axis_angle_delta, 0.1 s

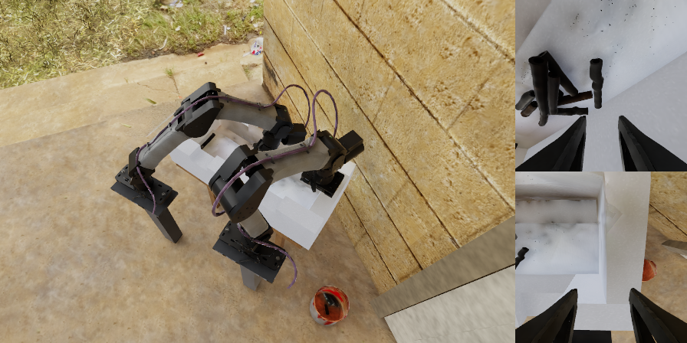R 231 -314 578, 18 -1 -98, -9 -100 -1, 49. L 245 -96 469, -29 13 -95, -71 -69 12, 30. Camera -252 -374 1401, 45 26 -85, 50 -87 0

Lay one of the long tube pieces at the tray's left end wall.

right gripper: 5.0
left position: 0.0 0.2 -0.1; rotation: 0.97 0.15 -0.20 0.3; gripper: 3.0
